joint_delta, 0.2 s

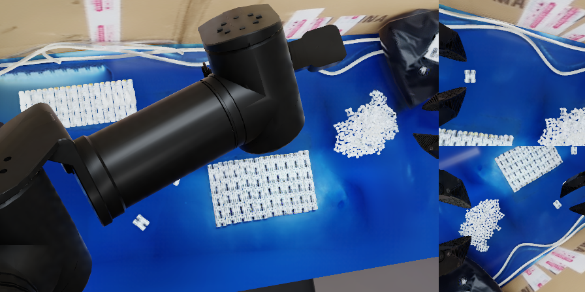R joints 28 -57 3 -134 -4 56 42, 266 -285 141, 18 29 -94, 86 -51 0, 44. L joints -38 13 -74 -88 4 69 -33, 352 -44 40, 4 -25 -97, -98 -18 0, 39. Camera 184 179 851, 11 -20 -97, -14 -97 19

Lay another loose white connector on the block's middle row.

R500500500500500500500501 L505487501517498495506501
